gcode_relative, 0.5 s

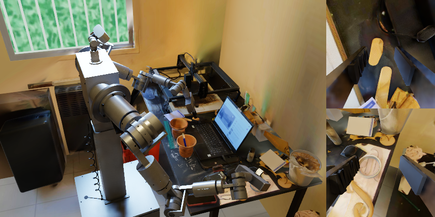R 647 -652 144, 76 20 -62, 25 -97 0, 60. L 657 140 46, 33 -18 -93, -46 -89 1, 39. Camera -259 -1455 1356, 31 77 -56, 93 -37 0

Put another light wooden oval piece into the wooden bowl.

T1 G91 G1 X0.0 Y0.0 Z0.0 A0.0 B0.0 C0.0 S59.9
T2 G91 G1 X12.0 Y3.7 Z-15.7 A-0.7 B-1.9 C9.0 S40.1
